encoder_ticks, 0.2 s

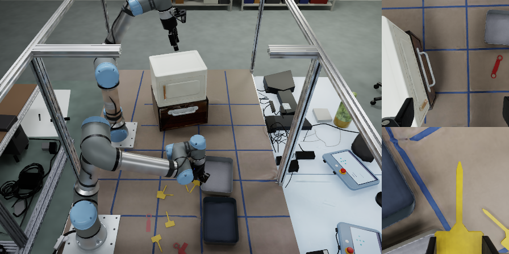R joints 103 -73 100 -119 -91 133, 531 -113 125, 0 1 -100, -87 50 1, 47. L joints -73 -91 -32 -132 86 16, 426 336 692, 26 0 -97, -1 -100 0, 87. Camera 496 -1158 1490, 0 74 -68, 100 0 0
3223,1219,3189,698,1012,3559,47,1214,1011,1678,547,3027,2234,87

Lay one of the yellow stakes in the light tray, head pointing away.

3224,1222,3156,729,1012,3632,6,1214,1011,1678,547,3027,2234,88
